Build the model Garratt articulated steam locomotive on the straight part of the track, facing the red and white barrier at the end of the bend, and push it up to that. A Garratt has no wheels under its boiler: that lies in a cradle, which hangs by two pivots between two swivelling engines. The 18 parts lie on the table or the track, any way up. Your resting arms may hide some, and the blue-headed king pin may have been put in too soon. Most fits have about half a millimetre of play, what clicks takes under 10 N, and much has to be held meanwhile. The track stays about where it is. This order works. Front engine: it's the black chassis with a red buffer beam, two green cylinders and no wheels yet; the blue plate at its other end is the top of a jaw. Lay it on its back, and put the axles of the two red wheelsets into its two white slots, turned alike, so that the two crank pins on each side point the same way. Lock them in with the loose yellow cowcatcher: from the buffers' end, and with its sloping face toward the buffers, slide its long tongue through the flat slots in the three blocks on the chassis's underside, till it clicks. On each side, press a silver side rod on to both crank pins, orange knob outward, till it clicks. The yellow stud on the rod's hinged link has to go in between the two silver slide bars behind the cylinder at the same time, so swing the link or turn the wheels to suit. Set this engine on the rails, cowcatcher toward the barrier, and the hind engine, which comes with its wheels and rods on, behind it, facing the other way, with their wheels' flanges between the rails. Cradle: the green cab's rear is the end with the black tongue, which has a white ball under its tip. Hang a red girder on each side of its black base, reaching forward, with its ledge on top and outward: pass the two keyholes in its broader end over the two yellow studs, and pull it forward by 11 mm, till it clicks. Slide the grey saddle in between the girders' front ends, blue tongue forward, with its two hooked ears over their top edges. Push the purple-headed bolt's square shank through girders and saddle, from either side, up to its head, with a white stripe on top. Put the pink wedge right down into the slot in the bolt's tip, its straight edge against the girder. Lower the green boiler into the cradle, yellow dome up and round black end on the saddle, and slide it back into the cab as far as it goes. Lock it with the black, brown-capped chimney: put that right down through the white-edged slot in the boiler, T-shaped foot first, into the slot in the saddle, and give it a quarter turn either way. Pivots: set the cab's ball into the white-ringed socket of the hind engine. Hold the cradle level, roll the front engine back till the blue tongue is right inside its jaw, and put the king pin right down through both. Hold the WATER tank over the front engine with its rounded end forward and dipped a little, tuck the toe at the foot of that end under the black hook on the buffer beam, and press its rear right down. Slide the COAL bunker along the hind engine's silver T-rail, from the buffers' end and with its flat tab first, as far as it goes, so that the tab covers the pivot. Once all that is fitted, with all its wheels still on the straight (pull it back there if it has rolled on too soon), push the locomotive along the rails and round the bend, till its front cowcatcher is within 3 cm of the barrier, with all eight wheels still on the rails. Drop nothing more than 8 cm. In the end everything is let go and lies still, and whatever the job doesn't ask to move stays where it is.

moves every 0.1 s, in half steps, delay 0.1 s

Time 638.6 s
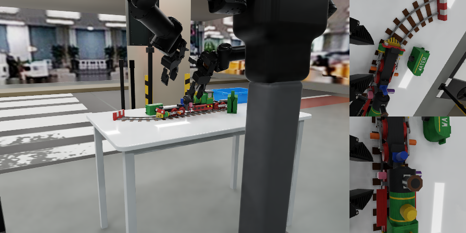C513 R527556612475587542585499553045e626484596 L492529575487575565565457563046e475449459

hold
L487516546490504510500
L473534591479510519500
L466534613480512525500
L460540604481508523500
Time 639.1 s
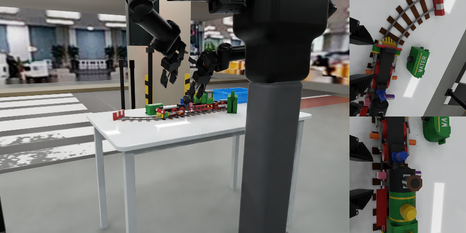C513 R527556613475587542585499553045e627483596 L490534586483580558571469563046e472451473

L468558587482508519500
L470570576485508516500
L470582563484506513500
L474588558483504512500
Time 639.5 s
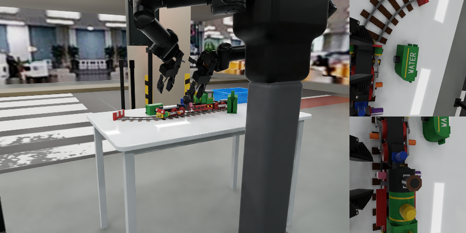C513 R527556613475587542585499553045e627483596 L484546604476583550578486561046e474455499

L474588558483504512500e543522606
L474586558484506513500
L477548532490504510500
L485514506
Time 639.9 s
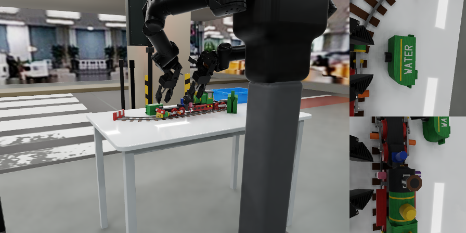C513 R527556613475587542585499553045e627483596 L481563615472586542582499557046e482459519

L490502497
hold
hold
hold
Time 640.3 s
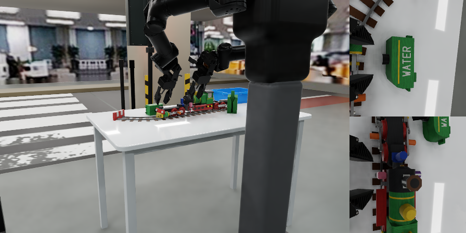C513 R527556613475587542585499553045e627483596 L480564616471587541582500558046e484460521

hold
L493522509500500500494
L485540516500500500493
L488540508499498502495
L488532506
L491528511
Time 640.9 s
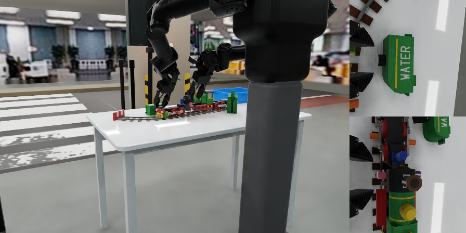C513 R527556613475587542585499553045e627483596 L477570618471587540581500558041e487463524

L492522507
L492518504
L493516505
L495516506
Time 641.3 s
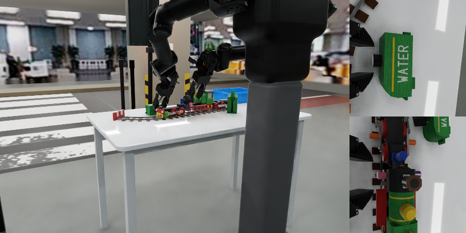C513 R527556613475587542585499553045e627483596 L476574620470587541581500558041e489466526

L498512503
L498512503
L498514503
L498514503
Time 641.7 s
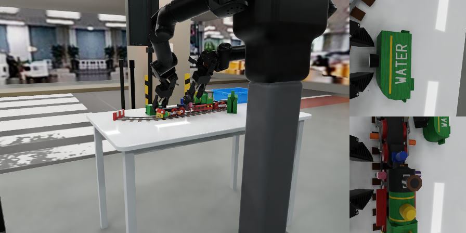C513 R527556613475587542585499553045e627483596 L475576621470586541581500558041e492468528

L498512503
L499506502
hold
hold
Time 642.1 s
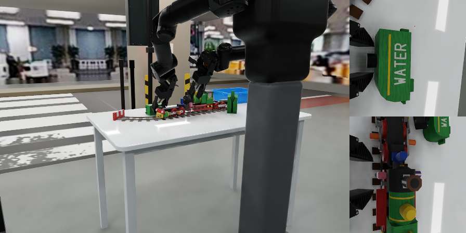C513 R527556613475587542585499553045e627483596 L475578622470586541581501558041e493469529

hold
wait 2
L501502498498500499460
L500502500500500500460
L500500503500500500468
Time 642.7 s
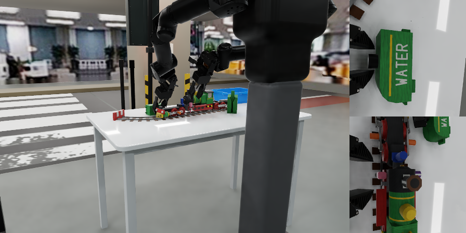C513 R527556613475587542585499553045e627483596 L475578621470587540581501558027e493469529

L502500501500500500480
L502500501500500500479
L502500501500500500479
hold
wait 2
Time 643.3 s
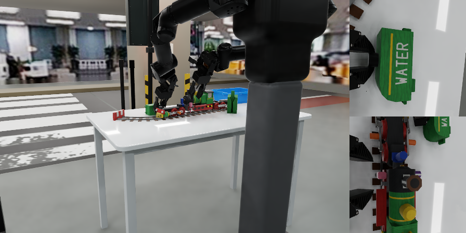C513 R527556613475587542585499553045e627483596 L475578622470587540581501558022e493469529

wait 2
L498474496
L499448492
L495430493
L496430492
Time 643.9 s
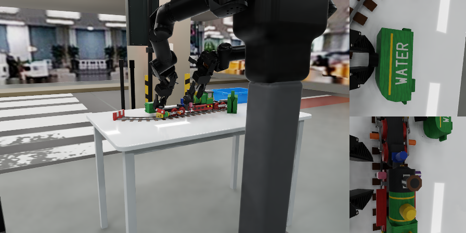C513 R527556613475587542585499553045e627483596 L474573619470587539581502559022e489465526

L495436483
L492438481
L492438481
L492436481
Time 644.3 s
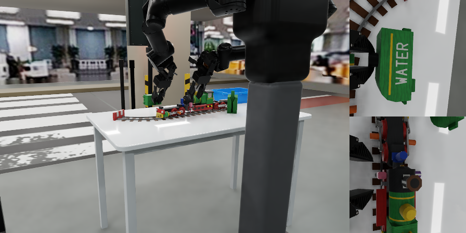C513 R527556613475587542585499553045e627483596 L473561615470587539581501559022e482458520

L498460490
L500482503
L502494504
L500494503
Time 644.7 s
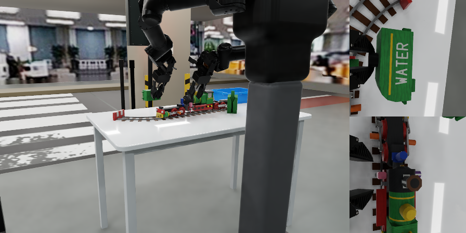C513 R527556613475587542585499553045e627483596 L472555613470587540581501558022e479454516

L499494504
L499496504
L498496503
hold
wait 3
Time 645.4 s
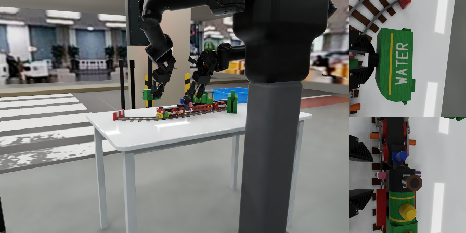C513 R527556613475587542585499553045e627483596 L472554613470587540581501558022e478453514

L488484477497514507490
L472470455493528518490
L464464443494532521490
L473466445492534519490
L473466445492534519490
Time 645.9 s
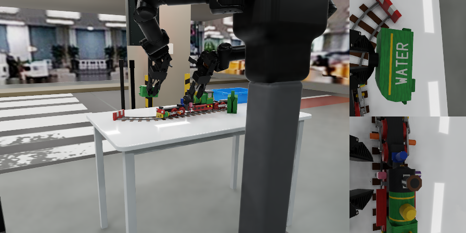C513 R527556613475587542585499553045e627483596 L466548605468585543590513541022e475448507

L473464445492534519490
L471466441491532521490
L471464443492532519490
L474466449493530518490
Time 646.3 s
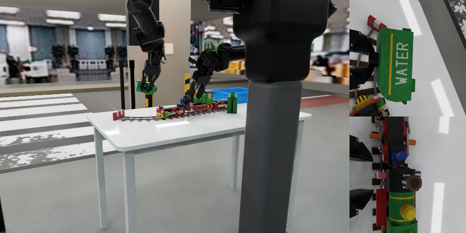C513 R527556613475587542585499553045e627483596 L460541594466582546594529517022e472442495

L475468452493528518490
L484478459492526517490
L488484464493524515490
L492490465493526518490
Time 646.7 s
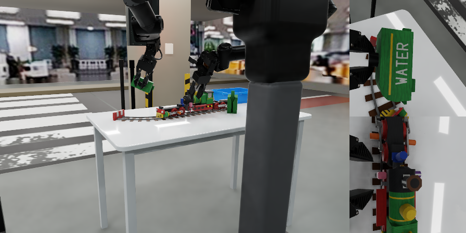C513 R527556613475587542585499553045e627483596 L454535585465580549591542496022e471439484

L489494463492528522490
L494498462488534524490
L494500462489536527490
L499504463489534527490
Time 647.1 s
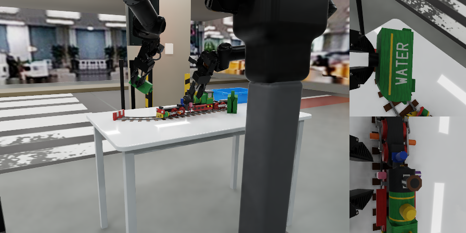C513 R527556613475587542585499553045e627483596 L451533578463577553578556473022e471439475

L502508463487534526490
L502506468488532524490
L499508469490528522490
L501508470490528522490
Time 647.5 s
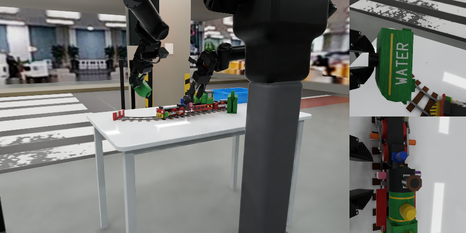C513 R527556613475587542585499553045e627483596 L450533571461573556553568449022e473442465

L501508470490528522490
L503510471490528522490
L501510470491528524490
L501510470491526524490
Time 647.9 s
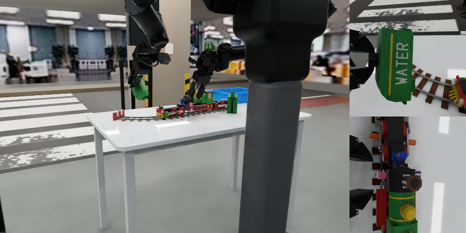C513 R527556613475587542585499553045e627483596 L449533567460570559531571437022e476448456

L501512467490526522490
L498510468488526524490
L492510468487524526490
L494510469489526527490
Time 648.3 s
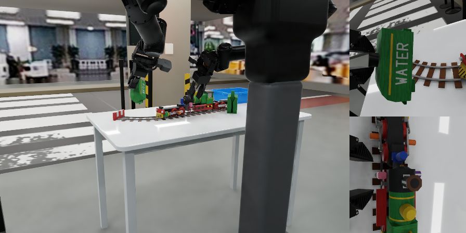C513 R527556613475587542585499553045e627483596 L448534561459566563503570428022e482454445

L495510468487528528490e527514463
L495512468486526530490
L497512472489526530490
L501516480489526527490
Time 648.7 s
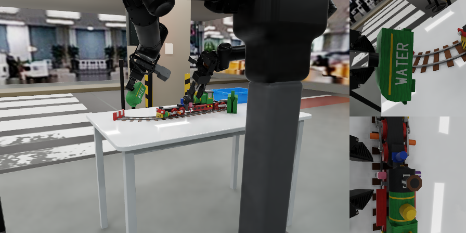C513 R527556613475587542585499553045e627483596 L447535556458562567469559426022e486456439

L501522480487522526490
L504522488489522527490
L509528492490522525490
L514534496488520524490
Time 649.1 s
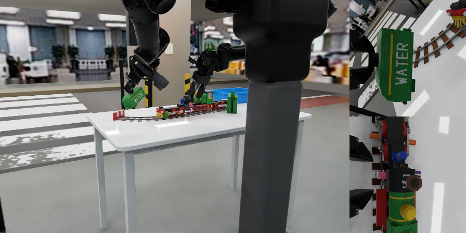C513 R527556613475587542585499553045e627483596 L447538554457559569449547428022e486454439

L516538500488518524490
L517542504488520524490
L519548502487520526490
L519548502487520528490
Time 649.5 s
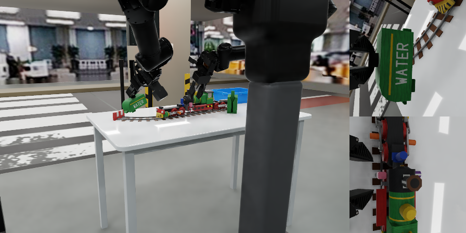C513 R527556613475587542585499553045e627483596 L450545555455554571429527435022e480452449

L522550502486522527490
L523552500485522529490
L520552501485522529490
L522552502486522527490
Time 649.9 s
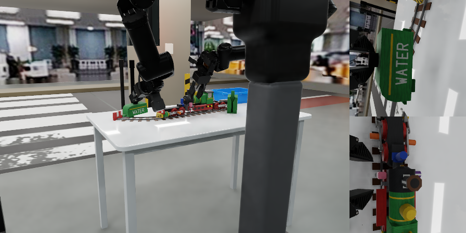C513 R527556613475587542585499553045e627483596 L453552558455551573418508444022e474451465

L517550501487520528490
L513532500492512517490
L507514495498504503490
L501502496
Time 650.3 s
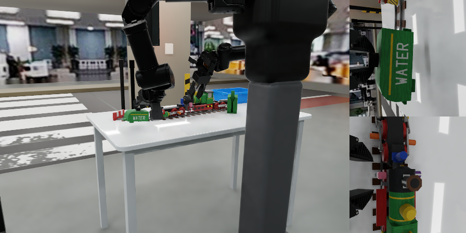C513 R527556613475587542585499553045e627483596 L456559558455549575412491453022e472455477

L502502497
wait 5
L498514499
L500522500
L503526500
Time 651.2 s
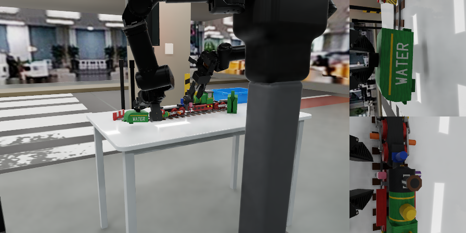C513 R527556613475587542585499553045e627483596 L455560558456549575412492453022e472456478

L500520500
L500516500
L502514501
L502514501
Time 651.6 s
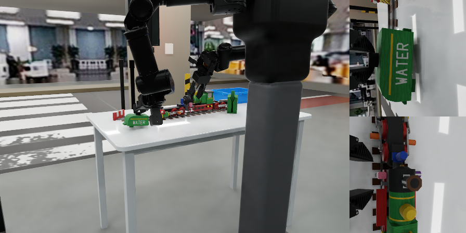C513 R527556613475587542585499553045e627483596 L456564558456549575412492453022e473459481

L500510500
L500510500
L502510501
L502506501
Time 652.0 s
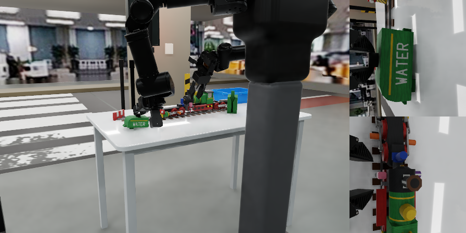C513 R527556613475587542585499553045e627483596 L455566558456549575412492453022e473461482

hold
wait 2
L502502501498500499514
L502502501498500499514
L501502498498500499512
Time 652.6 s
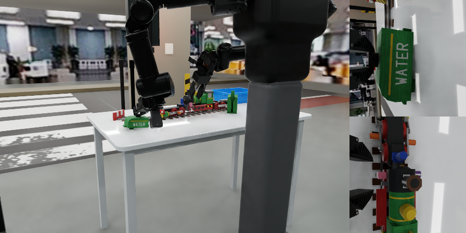C513 R527556613475587542585499553045e627483596 L455567558456549575412492453026e473461482

L500500500500500500506
hold
hold
hold
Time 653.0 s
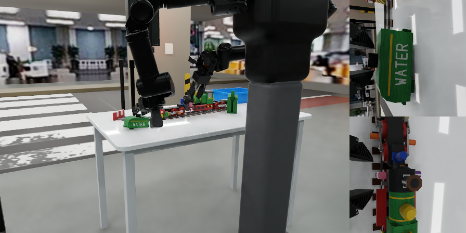C513 R527556613475587542585499553045e627483596 L456567558456550575412492453034e473460481

hold
L511488480
L519478467
L519480464
L515484478
L511486483500500500512
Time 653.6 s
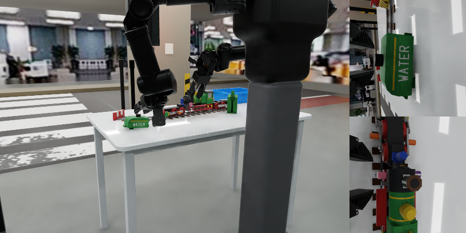C513 R527556613475587542585499553045e627483596 L459563552456550575412492454034e473458477

L508488483500500500512
L508490483500498500509
L507490488
L507492491
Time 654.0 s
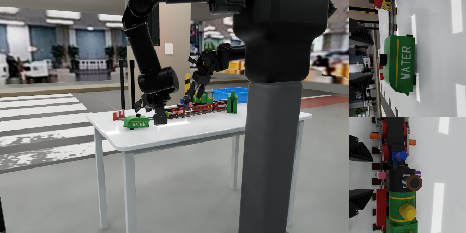C513 R527556613475587542585499553045e627483596 L461561549456550575412491453045e473456474

L506492489
L507492488
L505494491
L502498497
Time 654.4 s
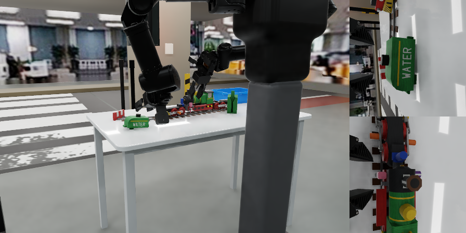C513 R527556613475587542585499553045e627483596 L462560547455550575412491453045e473455471

hold
hold
hold
L498498503490514500511
L493500505480528502511
